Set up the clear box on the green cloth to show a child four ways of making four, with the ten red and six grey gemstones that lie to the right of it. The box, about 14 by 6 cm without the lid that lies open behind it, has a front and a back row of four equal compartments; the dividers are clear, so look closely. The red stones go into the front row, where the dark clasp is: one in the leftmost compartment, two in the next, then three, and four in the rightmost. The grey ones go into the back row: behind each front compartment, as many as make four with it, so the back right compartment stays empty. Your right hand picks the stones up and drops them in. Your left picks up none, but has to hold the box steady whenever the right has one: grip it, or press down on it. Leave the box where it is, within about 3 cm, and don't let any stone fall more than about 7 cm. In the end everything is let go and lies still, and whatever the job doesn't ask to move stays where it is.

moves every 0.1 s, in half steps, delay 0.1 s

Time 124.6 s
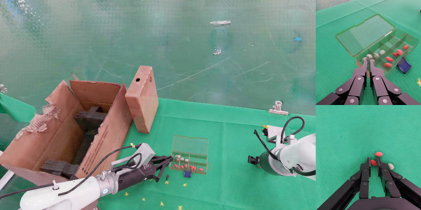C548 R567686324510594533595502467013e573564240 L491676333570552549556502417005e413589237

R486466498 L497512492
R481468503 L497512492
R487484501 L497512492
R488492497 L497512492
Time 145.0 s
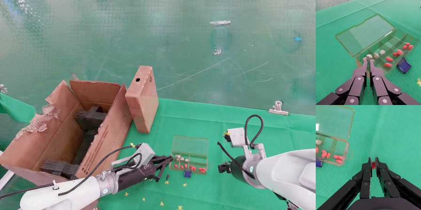C548 R532675322493589545599502512008e577565237 L491676333570552549556502417005e413589237

R427502509506482502493 L497512492
R432508509506482502493 L497512492
R436512509506482500493 L497512492
R449514508506488500493 L497512492
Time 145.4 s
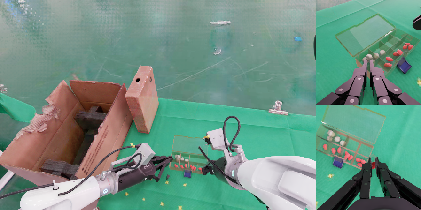C548 R520676324487587547597502523008e573567237 L491676333570552549556502417005e413589237

R465514505504492500493 L497512492
R487512501 L497512492
R493508501502496501493 L497512492
R499504502502498501517 L497512492
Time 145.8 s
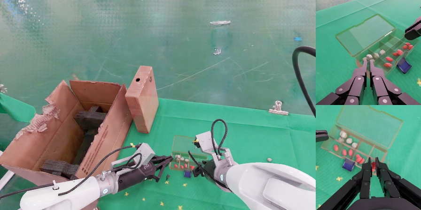C548 R514678325485586548596502528008e570569237 L491676333570552549556502417005e413589237

R504502500500500500517 L497512492
R503494499500500500513 L497512492
R503486499 L497512492
R532486500497506501500 L497512492
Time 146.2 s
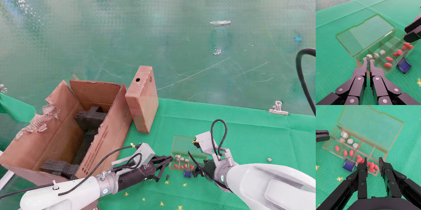C548 R515677324484586549596501528024e572568237 L491676333570552549556502417005e413589237

R562490501496510500500 L497512492
R559494502496510499500 L497512492
R554496500497510501500 L497512492
R560496501497510501500 L497512492
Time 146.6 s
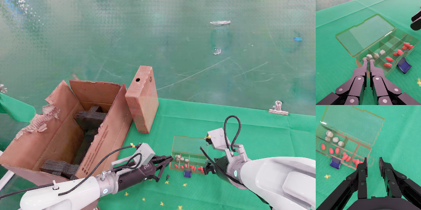C548 R525676324487587547597502522024e577565236 L491676333570552549556502417005e413589237

R575498502498512499500 L497512492
R572498503497512501500 L497512492
R572500503496512500500 L497512492
R573498506497512501500 L497512492
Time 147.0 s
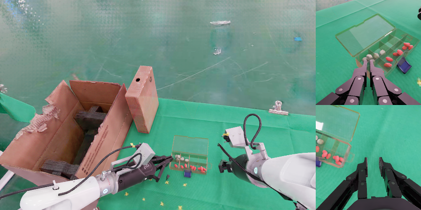C548 R541676324492589546599502514024e582563234 L491676333570552549556502417005e413589237

R569498504497512501500 L497512492
R575500502497512501500 L497512492
R569500504497512501500e516500487 L497512492
R571504505497514501500e511502489 L497512492
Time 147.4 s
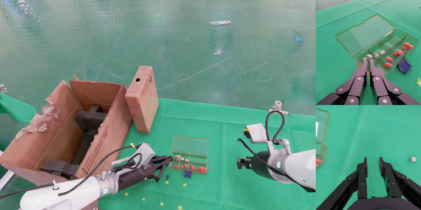C548 R556676325495589545600502507024e586561232 L491676333570552549556502417005e413589237

R570506502496514500500 L497512492
R565506500496512500500 L497512492
R539500505499508502500 L497512492
R531504504499506502500 L497512492
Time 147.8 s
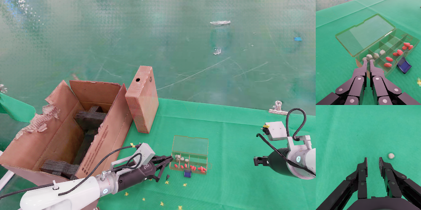C548 R568677325499591542600501499024e588561232 L491676333570552549556502417005e413589237

R532508506499506502500 L497512492
R530508506500506500500 L497512492
R519504506 L497512492
R516504504499504502500 L497512492
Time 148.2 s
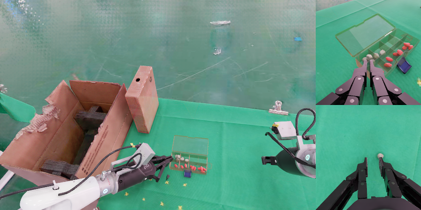C548 R574679326501591542600501496024e588560232 L491676333570552549556502417005e413589237

R514506502 L497512492
R511504504 L497512492
R510502506502504501500 L497512492
R511502504 L497512492
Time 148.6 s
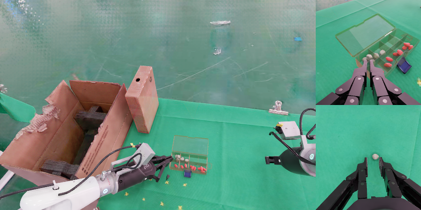C548 R577680326501591542600501494024e588561232 L491676333570552549556502417005e413589237

R510504502 L497512492
R506502502 L497512492
L497512492
L497512492
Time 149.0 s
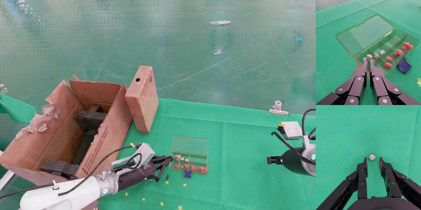C548 R578680326502591542600501494024e588561232 L491676333570552549556502417005e413589237

L497512492
L497512492
L497512492
L497512492
L497512492
R500516506 L497512492
R499532513 L497512492
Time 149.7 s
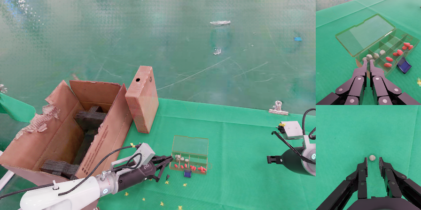C548 R579682327502591542600501494024e586562233 L491676333570552549556502417005e413589237

R496530511 L497512492
R496520511 L497512492
R499512508 L497512492
R496508505 L497512492
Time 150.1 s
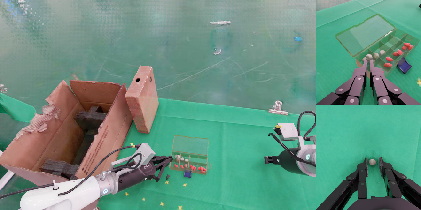C548 R578686329501591542600501494024e582563235 L491676333570552549556502417005e413589237

R497504503497502501477 L497512492
R497502501497500501477 L497512492
R496502499500500500488 L497512492
R499502497500500500488 L497512492
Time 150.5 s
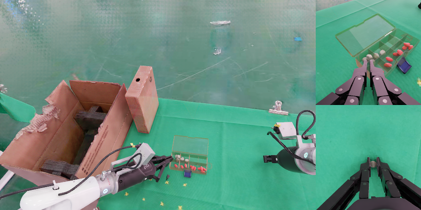C548 R578686330501591542600502493013e580563236 L491676333570552549556502417005e413589237

R501502496498498499488 L497512492
R495484496 L497512492
R486466497 L497512492
R485468500 L497512492
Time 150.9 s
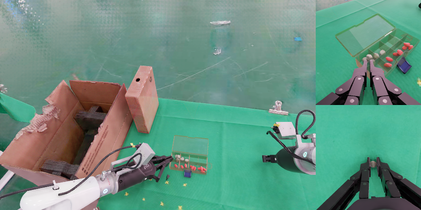C548 R575682330500591541600503493013e581562236 L491676333570552549556502417005e413589237

R488484497 L497512492
R490492494 L497512492
R493492497 L497512492
R494492498 L497512492
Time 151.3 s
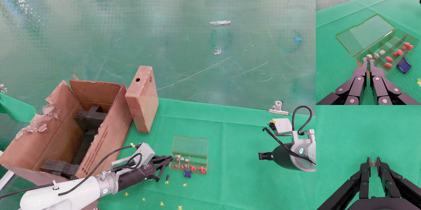C548 R572680330501591541600503493013e583561236 L491676333570552549556502417005e413589237

R493494497 L497512492
R492494499 L497512492
R496496499 L497512492
L497512492
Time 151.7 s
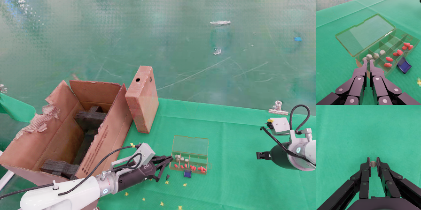C548 R571679330501591541600502493013e583560236 L491676333570552549556502417005e413589237

L497512492
L497512492
L497512492
L497512492
L497512492
L497512492
L497512492
R474492500504494500490 L497512492
R447484502506488500490 L497512492
R435488500504484501490 L497512492
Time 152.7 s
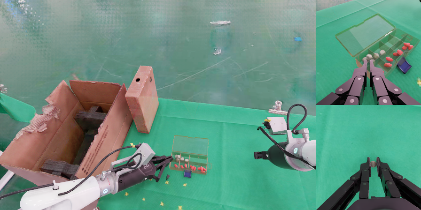C548 R564677330499590543600502498013e583560235 L491676333570552549556502417005e413589237

R437492501504484501490 L497512492
R431494500504482500490 L497512492
R454496501504490500490 L497512492
R456498502504490501490 L497512492
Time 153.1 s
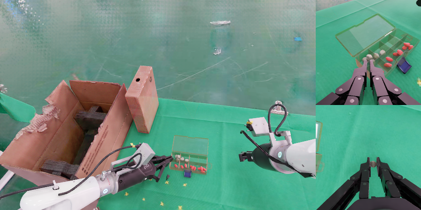C548 R552675330494589545600503508013e583561235 L491676333570552549556502417005e413589237

R445498502504486501490 L497512492
R426496502506484502490 L497512492
R452498502504488501490 L497512492
R456500502504488501490 L497512492
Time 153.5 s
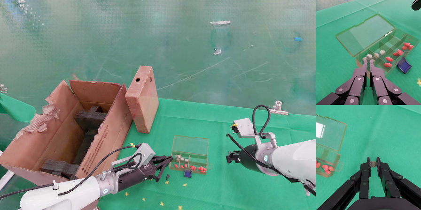C548 R541675330489587547598503518013e581563236 L491676333570552549556502417005e413589237

R443500503504488500490 L497512492
R423500503506484500490 L497512492
R450500501504488501490 L497512492
R459502501504490501490 L497512492
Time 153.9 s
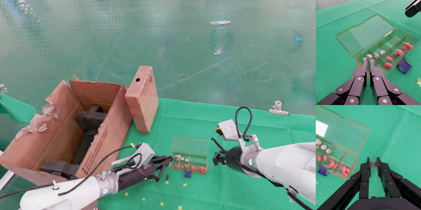C548 R529674331484586549596502528013e577565237 L491676333570552549556502417005e413589237

R443502503504486501490 L497512492
R423502503506482502490 L497512492
R454502503503492503490 L497512492
R459508501504492501490 L497512492
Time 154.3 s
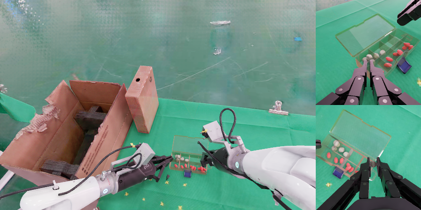C548 R517675332478584550593503536013e573566238 L491676333570552549556502417005e413589237

R445510504504486500490 L497512492
R442510500504486501490 L497512492
R462510502503492503490 L497512492
R487514501 L497512492
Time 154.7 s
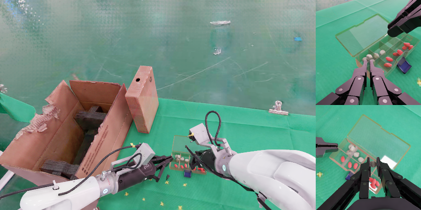C548 R509676332474583550590502544013e570567238 L491676333570552549556502417005e413589237

R494510500 L497512492
R496502500500500500514 L497512492
R498500499500500500506 L497512492
R501494498 L497512492
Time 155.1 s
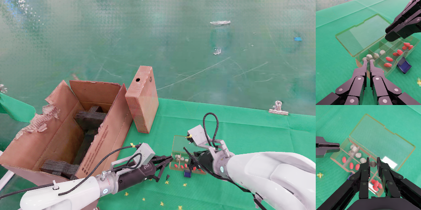C548 R508677332474582550590502544021e569568239 L491676333570552549556502417005e413589237

R503486499 L497512492
R517472485493508497500 L497512492
R529460471485518494500 L497512492
R537458461483520493512 L497500492
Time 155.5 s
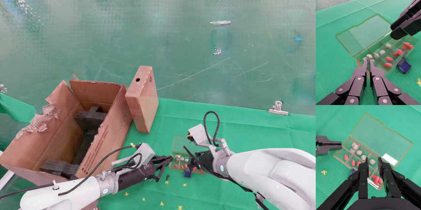C548 R511671327479586546593503536021e571564241 L491676333570552548556501417005e412589237

R542466454481520493512 L497490492
R536478465485514494508 L494490493
R529468464485516494500 L480468490502500501525
R531456454481522494500 L471446482500500500525
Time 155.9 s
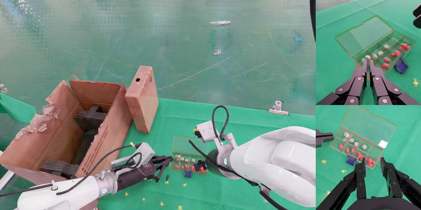C548 R519665319490592537597502522030e571558244 L491670331571552548556500417019e407587234

R517466474489512496500 L467458485501500503517e433470479
R503490493 L472478489e454476490
R498502495 L481484493
L486486497
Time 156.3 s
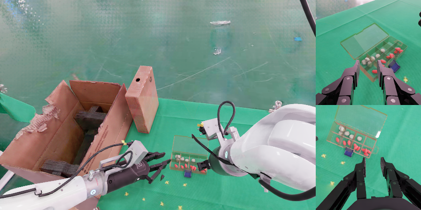C548 R520661317492593535598501519030e570554246 L487664329570552548556501417029e398583231

L490490494
L491490494
L491490494
Re500488504 L491488496
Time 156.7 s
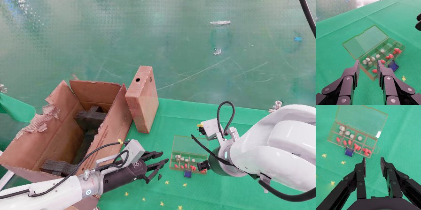C548 R520662316492594534598501519030e570554246 L486661328570552548556501417029e396582230

Re500488504 L491492496
R499498504 L494498498
L496502499
hold
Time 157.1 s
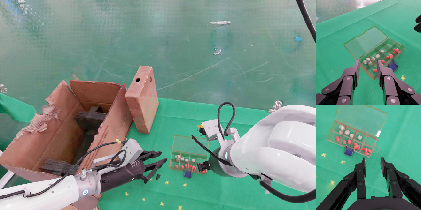C548 R520662316492594534598501519030e571553247 L485660328570552548556502417029e394581229

hold
hold
hold
hold
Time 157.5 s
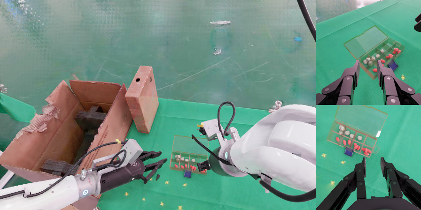C548 R520662316492594534598501519030e571553247 L485661327570552548556502417029e394581229

hold
hold
hold
hold
